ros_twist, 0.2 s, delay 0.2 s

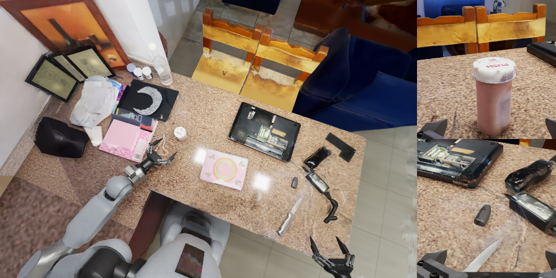R 293 -467 154, 75 30 -59, 36 -93 -2, 102. L 419 285 64, 90 -34 -28, -36 -93 0, 102. Camera 322 36 916, 22 9 -97, 37 -93 0

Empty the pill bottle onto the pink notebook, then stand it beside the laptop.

right_twist: {linear: {x: 0.000, y: 0.000, z: 0.000}, angular: {x: 0.00, y: 0.00, z: 0.00}}
right_gripper: {position: 0.102}
left_twist: {linear: {x: 0.117, y: -0.048, z: -0.042}, angular: {x: 0.00, y: 0.00, z: 0.01}}
left_gripper: {position: 0.078}
